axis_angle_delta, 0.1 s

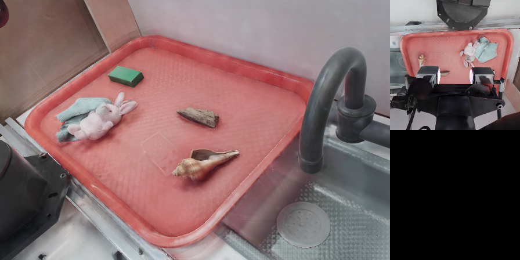R 114 -17 247, 5 -1 -100, -2 100 -1, 46. Camera 77 -397 333, 35 65 -67, 72 -65 -24

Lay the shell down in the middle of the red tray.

position: 0.3 -0.6 -0.6; rotation: -0.05 0.18 -0.98 1.0
